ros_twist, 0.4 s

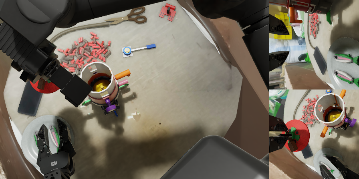R 477 82 336, 25 6 -97, -25 97 -1, 12. L 384 164 184, 83 -27 -49, 30 95 -1, 40. Camera 182 20 1005, 17 -13 -98, -61 -79 0

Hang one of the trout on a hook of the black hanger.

right_twist: {linear: {x: -0.001, y: 0.002, z: 0.000}, angular: {x: -0.01, y: 0.00, z: -0.73}}
right_gripper: {position: 0.000}
left_twist: {linear: {x: -0.010, y: 0.040, z: -0.098}, angular: {x: 0.20, y: 0.69, z: 0.04}}
left_gripper: {position: 0.042}
